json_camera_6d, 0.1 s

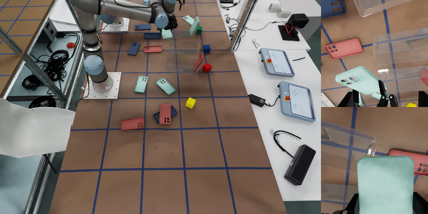R 41 -571 1259, -6 22 97, -97 22 -10, 74. L 95 -705 1222, -8 84 53, 98 16 -12, 88. Camera 1006, -1 -50 -87
{"right": {"position": [0.041, -0.571, 1.259], "rotation": [0.235, 0.950, -0.204, -0.971, 0.217, -0.105], "gripper": 0.074}, "left": {"position": [0.095, -0.705, 1.222], "rotation": [0.185, -0.513, 0.838, 0.980, 0.164, -0.116], "gripper": 0.088}}

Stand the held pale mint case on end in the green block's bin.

{"right": {"position": [0.073, -0.604, 1.262], "rotation": [0.021, 0.986, -0.165, -1.000, 0.022, 0.004], "gripper": 0.050}, "left": {"position": [0.071, -0.724, 1.241], "rotation": [-0.003, -0.421, 0.907, 1.000, -0.017, -0.005], "gripper": 0.088}}
